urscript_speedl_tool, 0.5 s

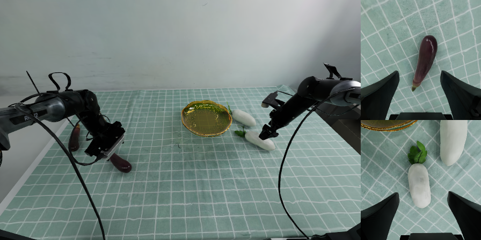R 350 447 375, -14 98 14, 72 0 70, 89. L -262 446 290, 3 100 -4, -38 -3 -93, 75. Camera 539, -1 71 70, 100 2 0

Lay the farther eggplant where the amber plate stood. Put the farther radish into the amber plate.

speedl(in_tool([-0.005, -0.003, 0.014, 0.00, 0.00, -0.03]), a=5) # right
rq_move(14) # right
speedl(in_tool([0.003, 0.003, 0.014, 0.01, -0.01, 0.02]), a=5) # left
rq_move(47) # left
